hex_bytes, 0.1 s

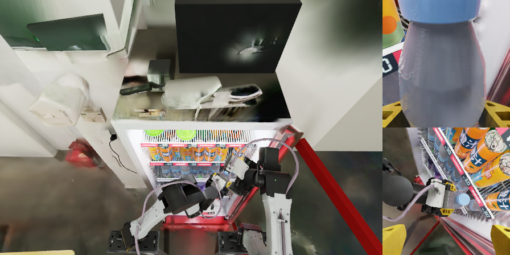R 162 754 303, -40 81 43, 51 -19 84, 76. L 152 1008 380, 61 28 74, 77 1 -64, 54. Camera 1448, -1 82 57, 100 1 0

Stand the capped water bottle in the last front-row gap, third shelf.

7FF7F97FF7F37FA8022FD7848448688CF8247C9DA1
